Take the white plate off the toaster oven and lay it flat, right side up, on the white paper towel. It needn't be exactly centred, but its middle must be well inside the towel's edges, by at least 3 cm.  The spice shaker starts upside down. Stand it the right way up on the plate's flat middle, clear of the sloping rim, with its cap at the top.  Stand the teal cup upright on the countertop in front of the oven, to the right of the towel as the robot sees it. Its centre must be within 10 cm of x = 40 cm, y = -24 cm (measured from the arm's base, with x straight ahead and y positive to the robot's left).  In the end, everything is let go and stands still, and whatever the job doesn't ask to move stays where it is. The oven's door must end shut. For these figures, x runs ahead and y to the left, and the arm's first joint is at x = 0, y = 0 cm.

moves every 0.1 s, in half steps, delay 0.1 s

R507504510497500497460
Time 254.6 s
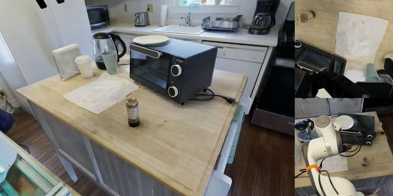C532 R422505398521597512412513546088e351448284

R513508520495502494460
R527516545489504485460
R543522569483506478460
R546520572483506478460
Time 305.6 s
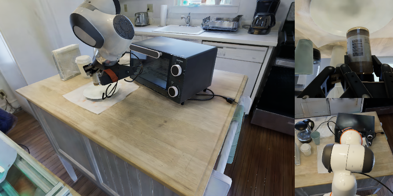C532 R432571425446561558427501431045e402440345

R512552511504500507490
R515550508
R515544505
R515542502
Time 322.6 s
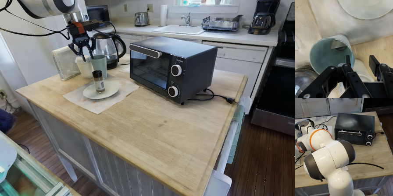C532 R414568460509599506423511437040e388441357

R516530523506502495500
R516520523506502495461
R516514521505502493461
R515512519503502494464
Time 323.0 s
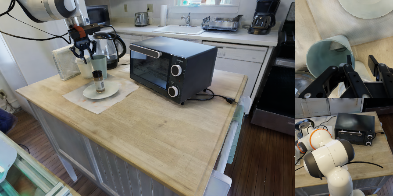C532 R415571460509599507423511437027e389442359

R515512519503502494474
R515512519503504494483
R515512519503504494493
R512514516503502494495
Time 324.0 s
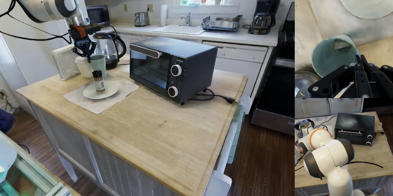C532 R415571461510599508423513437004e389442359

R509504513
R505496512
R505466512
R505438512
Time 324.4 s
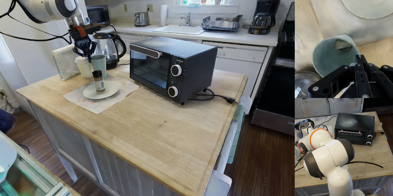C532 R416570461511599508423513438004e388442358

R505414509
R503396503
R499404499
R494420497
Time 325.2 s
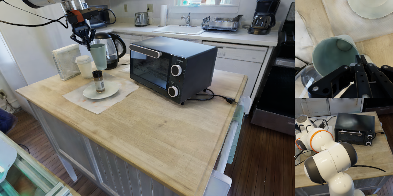C532 R418556463513599510422516439004e386439352

R489486499
R490486501
R490486501
R490486501
R490486501
R490486501
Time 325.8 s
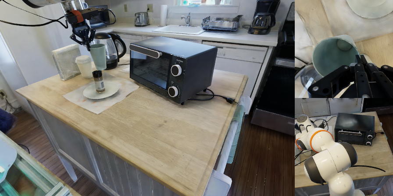C532 R417556462512599509422515439004e386439352

R493486501
R494488503
R497492500
R499496499
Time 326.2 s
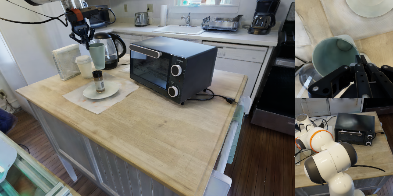C532 R417554463511599509422514438004e386439352

R499496499
R499496499
R499496499
R499496499
R499496499
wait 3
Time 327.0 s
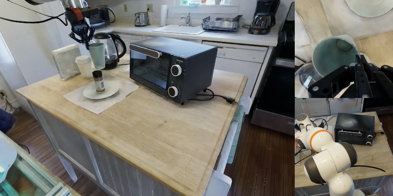C532 R416554463511599509422514438004e386439352

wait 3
R503492494
R508480488
R516452472
R528428459
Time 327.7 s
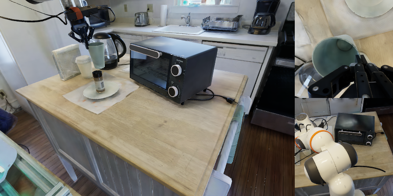C532 R416552462510599508423513438004e385438350

R543412437
R554408416
R559432404
R558458400
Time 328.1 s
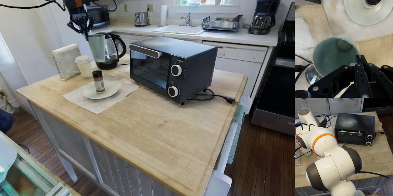C532 R422540455510599508423513438004e383435342

R555480399
R536496424
R538502425
R539504424
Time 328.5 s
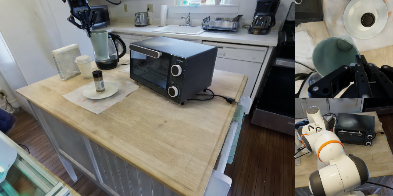C532 R429535443510599508423513438004e379434332

R548502416
R542502427
R545500424
R545502422
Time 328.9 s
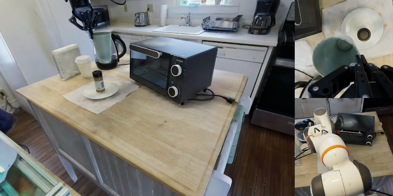C532 R436535432510599507423512438004e377433325

R550502415
R539504433
R540504431
R542504430
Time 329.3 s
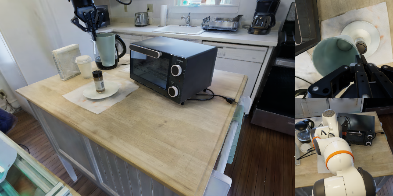C532 R442535422510599507423512438004e375433320

R549504420
R542504436
R543506431e494504460
R545510430e495506462
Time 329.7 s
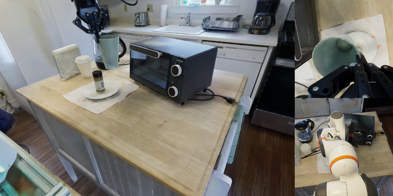C532 R447535412509599508422512438004e373434316

R551512419
R542512436
R543520434500500494497
R547530433502500493497
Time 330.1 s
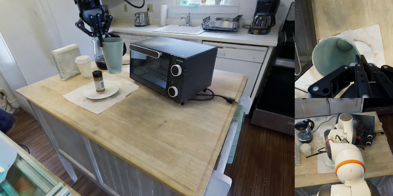C532 R453536403508599508422511439004e373434312

R553540425500500492497
R547534442502500493497
R547542444503500492497
R547550447503498492497
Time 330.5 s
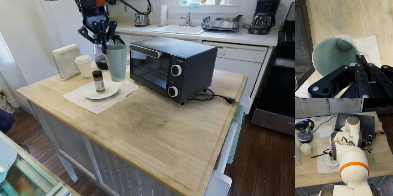C532 R458541392507599508422510439004e373434310

R553560439502498490497
R543550453500500492497
R548556451500500492497
R551562452500500492497
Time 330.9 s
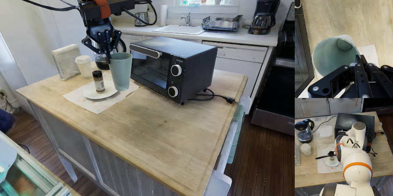C532 R462547385507599508422511439004e374434310

R557570443500498492497
R558582439499498493497
R554584443499500493497
R546574456498500491497
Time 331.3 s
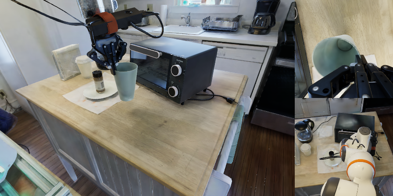C532 R467555378508599509422512439004e376434311

R537568472498500491497
R531562483499498493497
R525556489499498493497
R522544494500500494497
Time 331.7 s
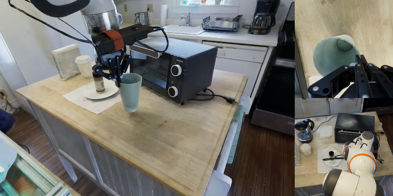C532 R470563373508599508422512438004e381434316

R517538498
R517534501502500493497
R515534502502500493497
R513532502
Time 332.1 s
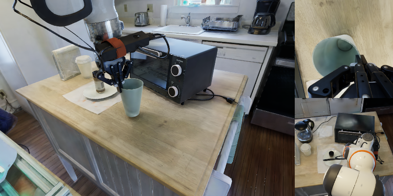C532 R471568372509599508422512438004e384434319

R513532502
R513532502
R513528502
R514526501
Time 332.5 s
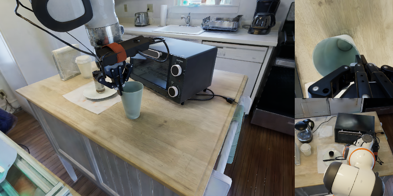C532 R471570373509599508422512438004e386434321

R511524501
R510524499
R510524499
R510524499
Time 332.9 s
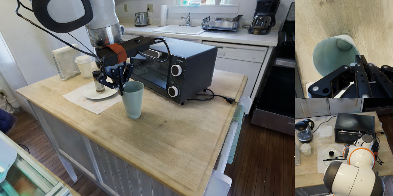C532 R471570373509599508422513438004e386434321

R510524499
R509522498
R509522498
R509522498
R507522496
R506522497
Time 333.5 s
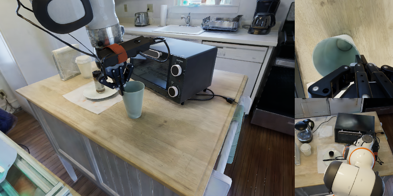C532 R471570373510599509422513438004e386434321

R506522497499500499536
R506522497499500499536
R506522497499500499534
R510514499500500497524
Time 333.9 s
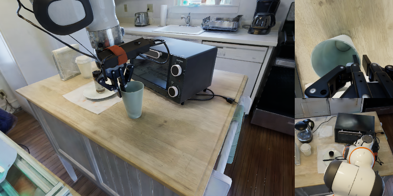C532 R471572373509599508422512438020e387434322

R511506501502500496515
R511502501502500496507
R510500502
R508500503
